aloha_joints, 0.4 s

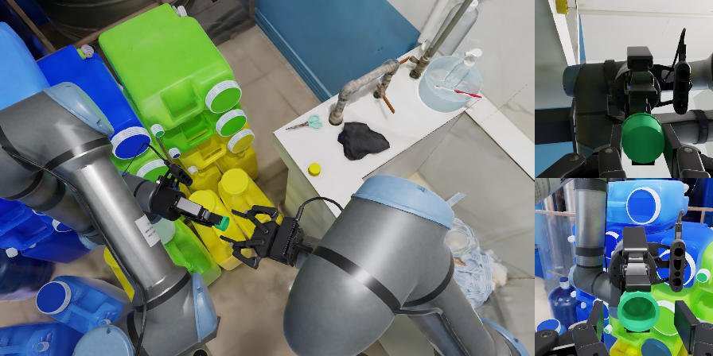R joints -26 -137 -138 84 106 -4, 298 160 113, 17 97 -18, 98 -17 0, 58. L joints -48 -154 -124 -275 -53 -84, 303 187 105, -17 -97 17, 3 17 99, 33. Camera 154 27 877, 34 9 -94, 20 -98 -2
[-0.831, -2.686, -2.157, -4.795, -0.924, -1.459, 0.38, -0.461, -2.386, -2.401, 1.461, 1.855, -0.070, 0.66]

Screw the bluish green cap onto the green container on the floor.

[-0.792, -2.693, -2.117, -4.823, -0.961, -1.469, 0.00, -0.492, -2.375, -2.466, 1.510, 1.885, -0.076, 0.66]
